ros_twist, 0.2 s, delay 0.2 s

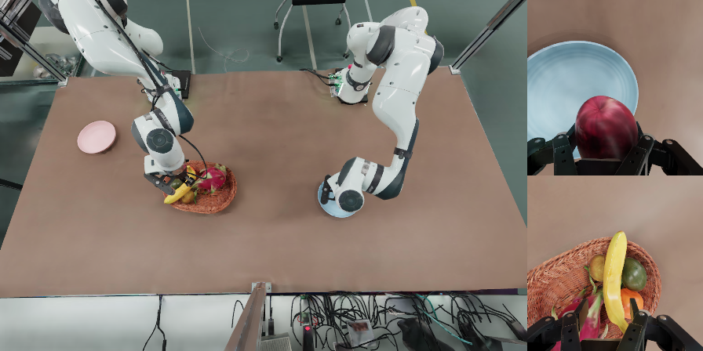R 547 -312 177, -3 -19 -98, -56 -81 18, 57. L 580 393 75, -35 29 -89, -90 17 41, 68. Camera 864 45 1050, -35 -2 -94, 2 100 -3

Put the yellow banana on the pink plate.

right_twist: {linear: {x: -0.004, y: -0.006, z: -0.051}, angular: {x: 0.00, y: 0.00, z: -0.05}}
right_gripper: {position: 0.057}
left_twist: {linear: {x: 0.001, y: -0.012, z: -0.031}, angular: {x: 0.00, y: 0.00, z: 0.00}}
left_gripper: {position: 0.028}
